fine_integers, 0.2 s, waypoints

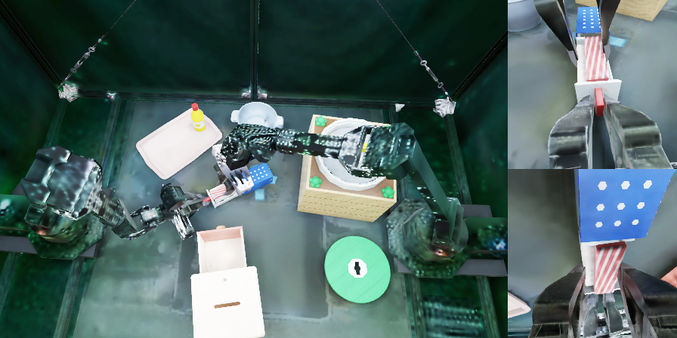R 110 62 37, -23 18 -96, -83 -56 9, 33. L 71 117 21, 48 -81 -34, -86 -51 0, 7. Camera -232 -27 927, 41 2 -91, 5 -100 1
10975,6229,3730,-26888,14525,4510,3255,7080,11720,2061,19062,-10794,13365,745

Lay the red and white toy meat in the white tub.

10708,6010,3263,-26913,14613,4535,0,7057,11711,2061,19060,-10796,13363,0
